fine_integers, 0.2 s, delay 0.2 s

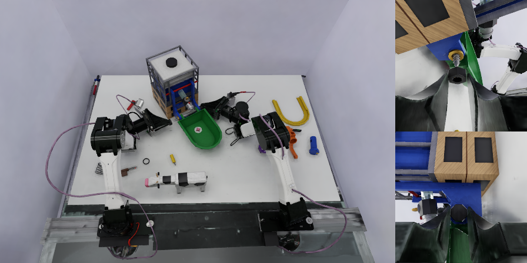R 530 -12 60, 59 81 1, 1 0 -100, 22. L 440 164 64, 48 -88 2, -31 -15 94, 25. Camera -169 60 981, 52 -3 -86, -3 -100 2
53026,-1179,5972,-15092,4893,-5037,2183,43981,16427,6413,15816,1221,6707,2546

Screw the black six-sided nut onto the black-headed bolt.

53011,-1169,5985,-15093,4892,-5059,0,44144,15760,6305,15787,1484,6625,12
